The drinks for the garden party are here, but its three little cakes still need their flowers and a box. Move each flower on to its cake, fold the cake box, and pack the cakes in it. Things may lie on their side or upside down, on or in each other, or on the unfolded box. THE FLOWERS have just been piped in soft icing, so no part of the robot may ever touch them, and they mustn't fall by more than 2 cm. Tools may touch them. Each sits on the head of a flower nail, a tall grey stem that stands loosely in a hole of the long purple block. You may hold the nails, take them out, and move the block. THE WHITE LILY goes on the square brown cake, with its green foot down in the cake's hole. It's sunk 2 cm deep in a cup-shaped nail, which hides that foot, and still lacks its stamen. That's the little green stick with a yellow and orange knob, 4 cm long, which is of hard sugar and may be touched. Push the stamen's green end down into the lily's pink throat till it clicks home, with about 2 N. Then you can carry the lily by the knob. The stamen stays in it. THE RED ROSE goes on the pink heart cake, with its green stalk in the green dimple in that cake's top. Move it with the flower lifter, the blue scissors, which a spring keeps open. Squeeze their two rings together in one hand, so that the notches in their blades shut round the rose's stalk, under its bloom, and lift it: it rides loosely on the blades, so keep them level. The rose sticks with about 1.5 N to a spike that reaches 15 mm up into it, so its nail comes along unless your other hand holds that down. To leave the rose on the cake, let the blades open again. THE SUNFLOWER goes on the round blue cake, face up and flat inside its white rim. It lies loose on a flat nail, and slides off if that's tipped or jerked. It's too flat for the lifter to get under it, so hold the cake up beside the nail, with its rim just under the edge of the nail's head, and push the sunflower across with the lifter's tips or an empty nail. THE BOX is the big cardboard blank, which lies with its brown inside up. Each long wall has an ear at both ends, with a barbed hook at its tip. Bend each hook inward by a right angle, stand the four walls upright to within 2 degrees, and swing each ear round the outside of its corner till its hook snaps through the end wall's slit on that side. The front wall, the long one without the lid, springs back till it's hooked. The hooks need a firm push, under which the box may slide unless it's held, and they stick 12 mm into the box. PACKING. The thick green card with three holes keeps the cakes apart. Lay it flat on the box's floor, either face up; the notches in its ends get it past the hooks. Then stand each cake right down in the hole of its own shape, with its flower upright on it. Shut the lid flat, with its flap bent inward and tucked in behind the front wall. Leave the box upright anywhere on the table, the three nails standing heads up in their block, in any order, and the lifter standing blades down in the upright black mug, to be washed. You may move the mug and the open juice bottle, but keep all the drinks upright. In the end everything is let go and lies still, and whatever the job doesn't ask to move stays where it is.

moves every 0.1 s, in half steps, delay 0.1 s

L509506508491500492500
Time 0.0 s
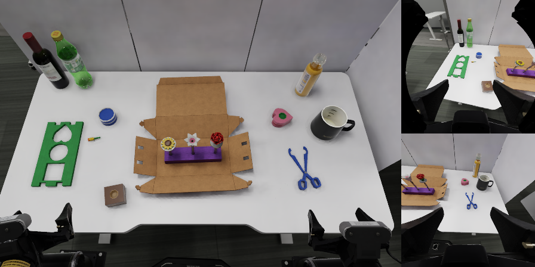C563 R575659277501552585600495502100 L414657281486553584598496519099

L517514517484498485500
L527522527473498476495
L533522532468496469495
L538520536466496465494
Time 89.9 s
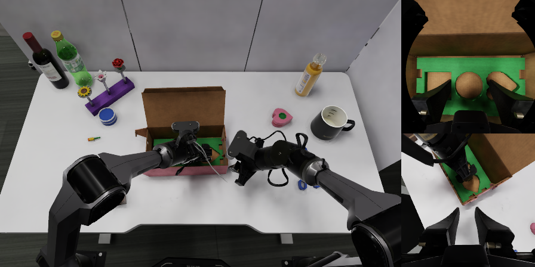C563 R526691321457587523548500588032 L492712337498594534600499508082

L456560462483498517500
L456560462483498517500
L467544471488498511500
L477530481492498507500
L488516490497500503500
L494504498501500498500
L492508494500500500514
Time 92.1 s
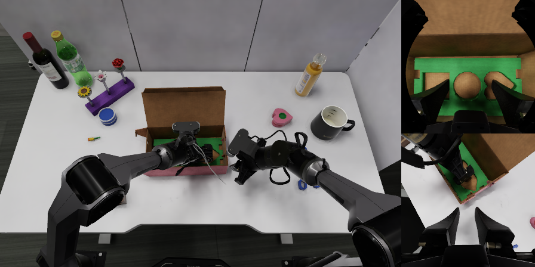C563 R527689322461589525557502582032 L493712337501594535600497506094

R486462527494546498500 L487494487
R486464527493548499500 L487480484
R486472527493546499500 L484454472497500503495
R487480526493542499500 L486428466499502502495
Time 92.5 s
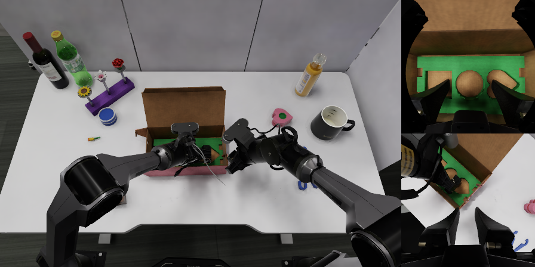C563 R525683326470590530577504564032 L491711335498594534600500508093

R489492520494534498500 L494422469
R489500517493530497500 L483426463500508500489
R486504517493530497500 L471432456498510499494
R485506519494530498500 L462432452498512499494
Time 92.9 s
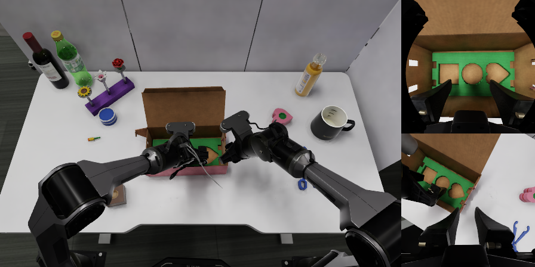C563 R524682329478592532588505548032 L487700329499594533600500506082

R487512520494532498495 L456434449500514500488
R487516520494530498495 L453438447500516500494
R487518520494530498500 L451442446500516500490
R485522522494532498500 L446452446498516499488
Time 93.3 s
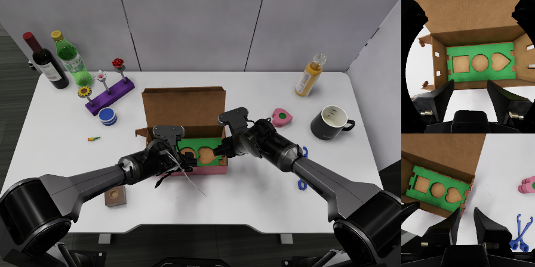C563 R523684332485593532595504530027 L479691321501594533600500499071

R485524522494534498500 L439460448498518499488
R485524519494530498500 L441468455500516500488
R485524519495530496500 L443476462500514500488
R484526520494532495500 L447482467500512500490
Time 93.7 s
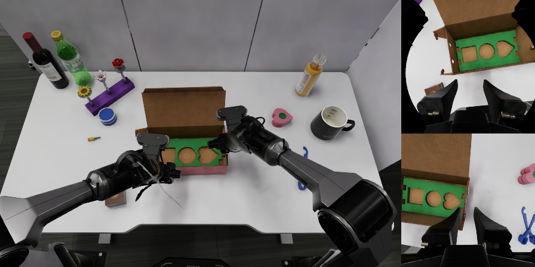C563 R521687335493595532599504512027 L469687312503595532600501490052

R487520516495522496500 L444488471500512500492
R491512508497512497500 L446492472500512500495
R493506502 L463492483501508498500
R492504501 L479502501501512496490
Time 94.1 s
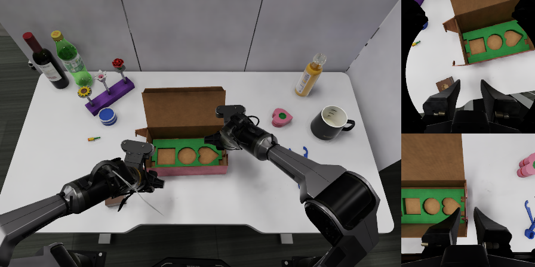C563 R521689337498595530600502501027 L460687307502595530599502485045

R492504501 L487512516501514496494
R492504501 L492516522504516495494
R492504501 L497514520503514497500
R493504499 L499508514503510497500
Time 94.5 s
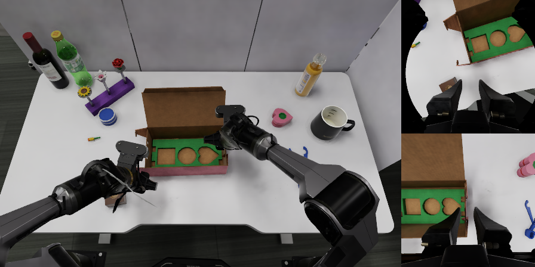C563 R520689337498595530600502501027 L457690308505595530598501478036

R496502499 L504506514501506498500
L510506516
L513508518500504497500
L514504521
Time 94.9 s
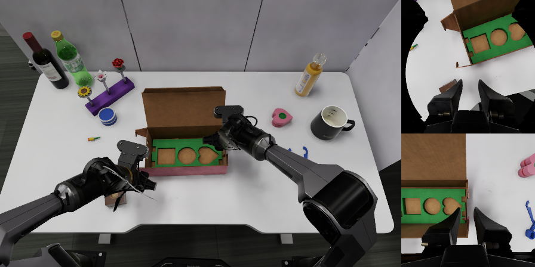C563 R520689337498595530600502502027 L457692309506596529597502476036

L517502524503504497500
L517498524504504495500
L515492520504502495500
L512490517505502497500
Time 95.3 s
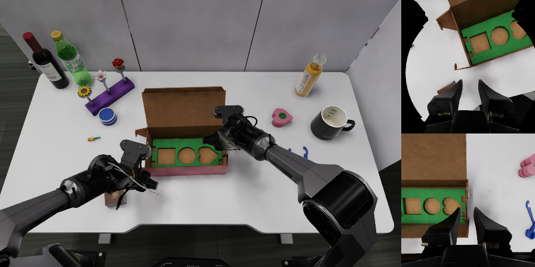C563 R520689337498595530600502502027 L457694310506596528597501474036

L510488516
L510488516
L512488514
L512488514
L512488514
L510488516
L510488516
L508492512
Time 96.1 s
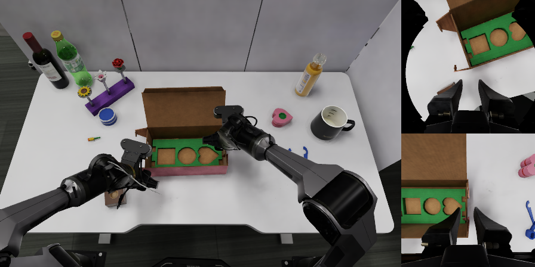C563 R520689337498595530600502502027 L458693311507596529597501474035

L508494509
L507494508
L505492509
L505492509
L505492509
L505492509
L507492508
L507492508
L507492508
L505494509
L505492509
L505492509
L507492508
L507492508
L505494509
R500516500 L505492509
R498530499 L505492509
R497542497 L507492508
R494546498 L507492508
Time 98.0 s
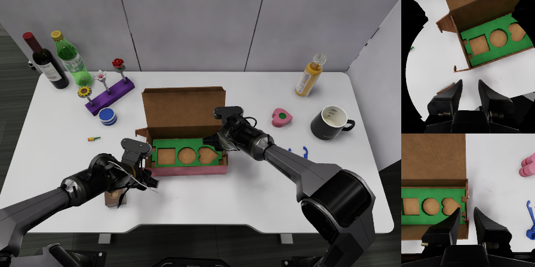C563 R520692336499596530600501501027 L458694311507596529597501474035

R496536499 L507492508
R497520500 L505494509
R497508500 L505492509
R497504500502500504472 L507494508
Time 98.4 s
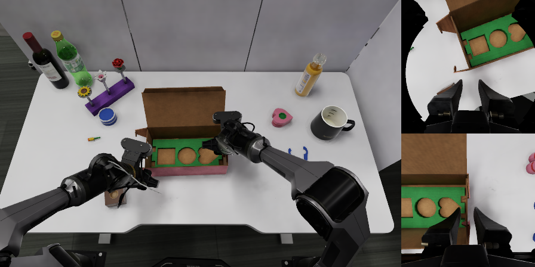C563 R519696336499596530600501501027 L458693311507595529597501474035

R497504500500500503472 L505494507
R498504499502500501486 L505496507
L503496505
L503496505
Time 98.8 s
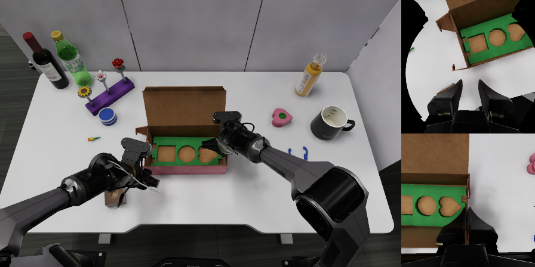C563 R519696336498595530600501501003 L458693311507595529597501474035

L503496505
R505512494497500500498 L503496505
R508516491496500499498 L503496505
R510520488495500496498 L503496505
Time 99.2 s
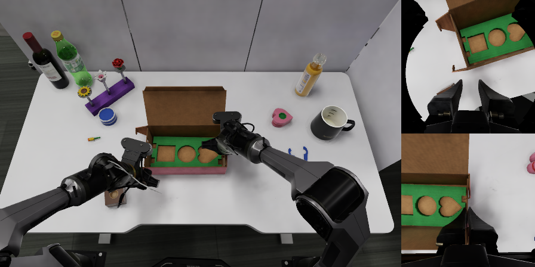C563 R519696336498595530600501501003 L458693311507595529597501474035

R509520489495500496498 L503496505
R511524486493500497498 L503496505
R514530483491500495498 L503496505
R516534480489500494498 L503498503
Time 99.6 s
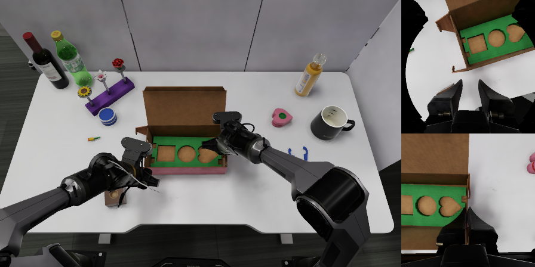C563 R519696336498595530600502501003 L459693312507595530597500474035

R518538478488500493498
R518536478488500493498
R518536478488500493498
R518536478488500493498
R518536478488500493498
R516536477488500493498
R516536477488500493498
R518536478488500493498
R518536478488500493498
R518536478488500493498
R516536477488500493498 L496516502500504500500
R516536477488500493498 L492530504500506500500
R518536478488500493498 L491534518500508500500
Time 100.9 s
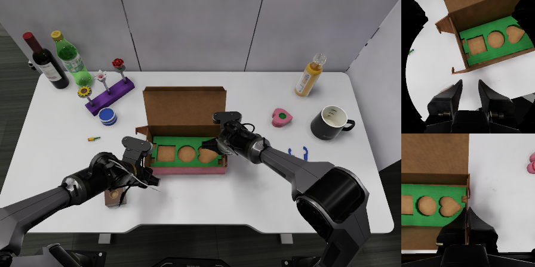C563 R519696336498595530600502501003 L459694313509595531596500473035

R518536478488500493498 L488534531497506500500
R518536478488500493498 L490520541497512500500
R516536477488500493498 L498506547498518499500
R516536477488500493498 L504496539501530498500
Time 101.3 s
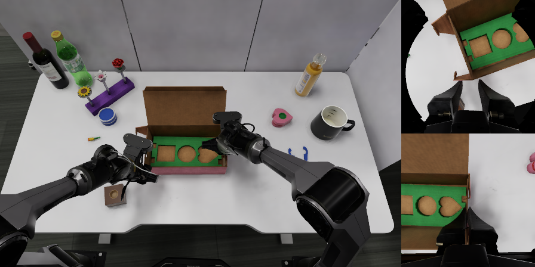C563 R519696336498595530600502500003 L457698319509596528594501467035

R518536478489500491498 L504494527501538498500
R516536480489498491498 L506494515501544498500
R515536478489496491498 L507494513501546498500
R515536478489494491498 L508494512503546497500
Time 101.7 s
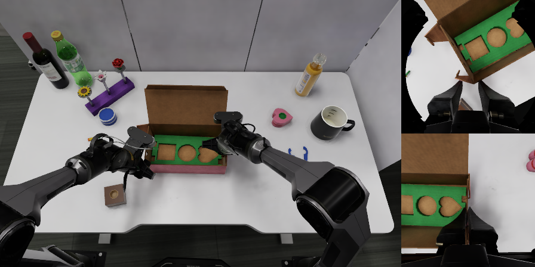C563 R519696336498595530600502498003 L457698321515596525584501446035

R515536478489494491498 L510494510503546497500
R515536478489494491498 L509494508503548497500
R515536478489494491498 L511494506501548498500
R515536478489494491498 L511494506501544498500
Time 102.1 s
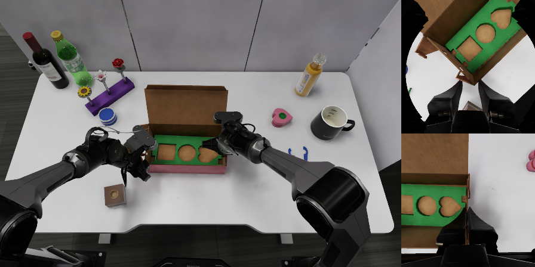C563 R519696336498595530600502498003 L457698322521596520567500426035

R515536478489494491498 L512494504503538497500
R503532480491492495498 L519486515507524495500
R491528482494490498498 L525478523512512492500
R480524484497488500498 L530474527512504492500
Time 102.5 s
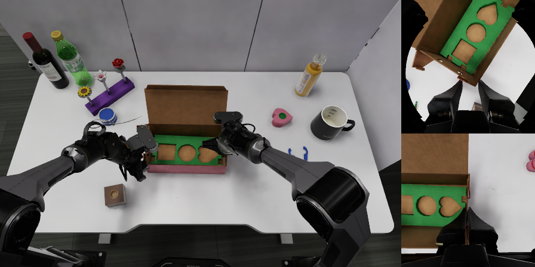C563 R519696336498595530600502498003 L457698323524595517554502416035

R468520485497488503498 L536470529514500488500
R460518486501486506498 L540470527513500487500
R452514487502482507498 L545470523513502487500
R446514487502482510498 L547468525513502487500
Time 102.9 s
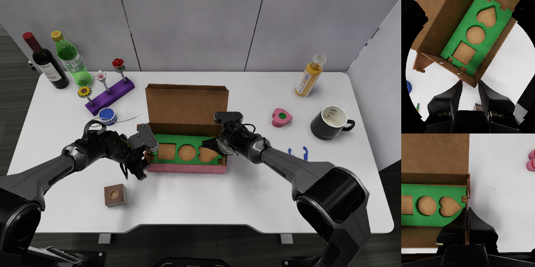C563 R519696336498595531600503497003 L459697324526595518553502415035

R442512486502480510498 L544470522513502487500
R443512488502480510498 L544470522513502487500
R443512488504480508498 L544470522513502487500
R444512486504480508498 L544472522513502487500
R444512486502480510498 L544472522513502487500
R443512488502480510498 L543472519513500487500
R443512488502480510498 L543472519513500487500
R460518486499482504498 L533476519510500490500
R477524484497486500498 L523482519509498492500
R491528482493488497498 L514488511507498495500
R506532479491490492498 L503496505503498497500
R512534479489492491498 L498498499500498497500
R518536478488492490498 L494502495497498497500
R516536477488492490498 L483492486
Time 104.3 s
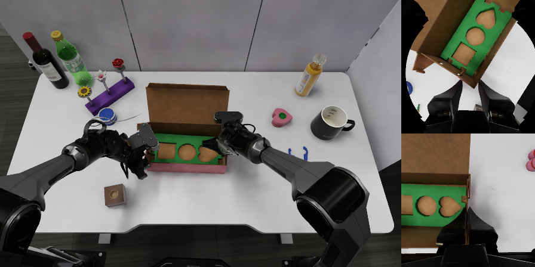C563 R519696336498595531600503497002 L459697324526595518553502415035

R516536477488492490498 L472482477494498501500
R516536477488492490498 L472474475
R516536477489494491498 L475472477
R516536477489496491498 L474482500498498496494
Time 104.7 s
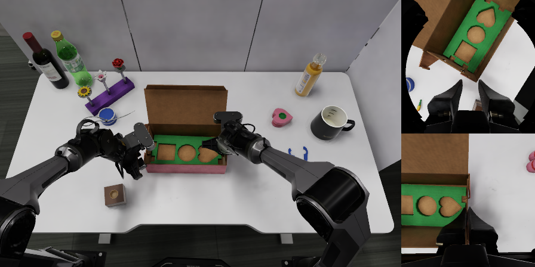C563 R519696336498595531600502499003 L455694323526595518554501416035

R516536477488496490498 L474490523501498493494
R516536477488496490498 L473492550504496488488
R516536477486496492498 L475494567506494487488
R516536477488496493498 L476498565504494485491
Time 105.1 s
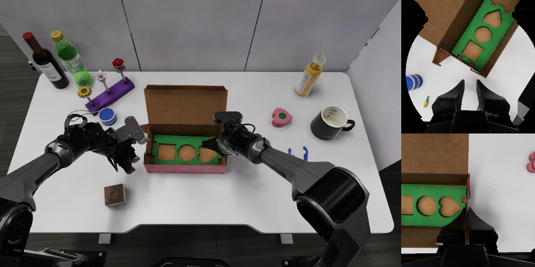C563 R519696336498595531600502499003 L450693330529593521556502417021

R515536478489496491498 L478498562504494485488
R515536478489496491498 L481498556504496485489
R516536477486496492498 L484498549503496487494
R516536477486496492498 L489498540502496488500
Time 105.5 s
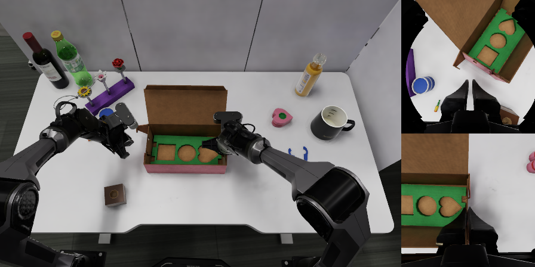C563 R519696336498595531600502499003 L446693341534590526559502419007

R516536477489496491498 L493498528502496491500
R516536477489498491498 L497498520499498492495
R516536477488498493498 L497496516499498492495
R516536477486498492498 L499496514498498493500
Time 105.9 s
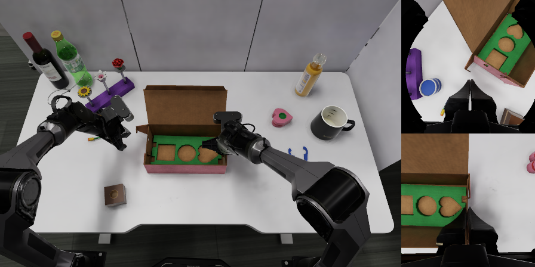C563 R519696336498595531600502500003 L444693347536589529560502420000

R516536477488498490498 L498496512498498493500
R516536477489498491498 L498498512498500493500
R515536478488498493498 L498498509498500493500
R516536477488498493498 L501498508499500494500
